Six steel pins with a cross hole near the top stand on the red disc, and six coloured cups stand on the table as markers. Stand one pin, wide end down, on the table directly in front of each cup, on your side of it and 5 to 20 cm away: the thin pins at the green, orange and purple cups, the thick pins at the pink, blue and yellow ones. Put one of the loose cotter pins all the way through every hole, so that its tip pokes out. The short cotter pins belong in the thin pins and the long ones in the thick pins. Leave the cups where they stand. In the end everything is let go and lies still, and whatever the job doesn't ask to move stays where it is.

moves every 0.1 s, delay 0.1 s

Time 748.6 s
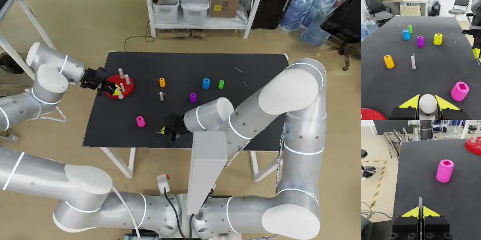C560 R473725363430570510514500599003e571599335 L421702408571570504506499400018e344607296

R492498491500504500498 L515502469500505501490
R488498487501503500498e477495486 L519502463500507500490
R491499489e486497491 L514502473499504500490
R485496489 L513504474499504500490
R487497494500501500498 L515506470500505500490
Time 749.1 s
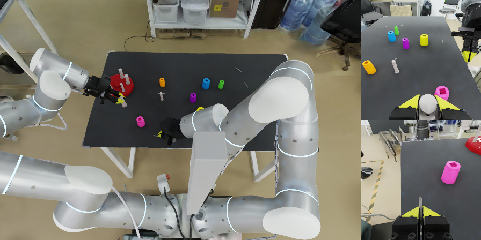C560 R469725359431571513519500598003e562597330 L427702396571570498498499400018e347602290

R487497494500503500498 L519508464500506500490
R489497494 L514506474500504500490
R490498496 L513511476499504500490
R490499499 L514516473500504500490
R488498499501501500498 L517520466500505500490
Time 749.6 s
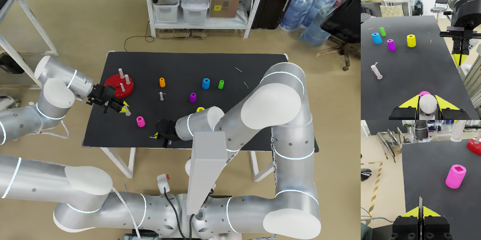C560 R465724357431571515521500598003e556596326 L433705384571570494491501400018e349600286

R492499499 L513514474499504500490
R492499500 L512517477498504500490
R492499502 L512522476500504500490
R490500503 L515527470499505499490
R490500503 L516527469498505499490
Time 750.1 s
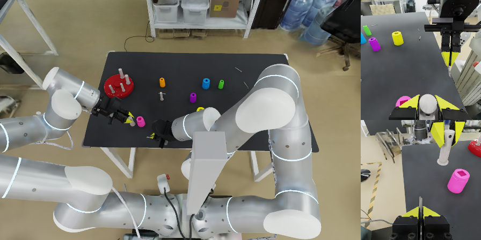C560 R461724357431571515522500598003e552596324 L438713373569571490484502401018e348600287

R491500503 L514524474498504500490
R492500503 L512521477498503499490
R495500502 L508513485
R495500502 L506512488
R496500502 L505513491500501500490
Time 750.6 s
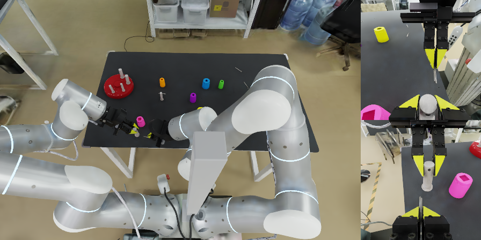C560 R458724358431571515522500598003e551597323 L442722364569571486480501402018e346603290

R495500503e501502503 L506513489
R496500502 L506511490499502499490
R493496500 L504508492
R496498501 L502508495
R497499502 L501508496
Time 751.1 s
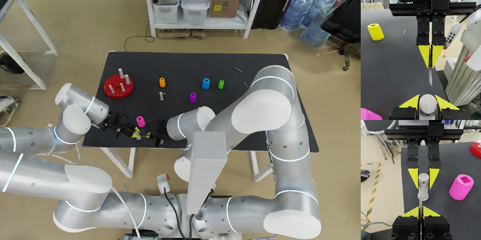C560 R457724358431571516522500598003e550597324 L443726362569571485478501402018e344606293

R497500502 L502508496
R497500501 L502507496
R498500501 L502506496e502500505
R497500501 L501504496e503499503
R496500501 L501503498
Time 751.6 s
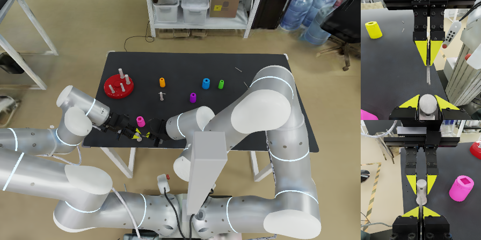C560 R456724358431571516522500598003e550597324 L444729361569571485478501403018e344607295

R497500501 L500502499
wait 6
R499500500
hold
R498500500
R497501501
R497500501
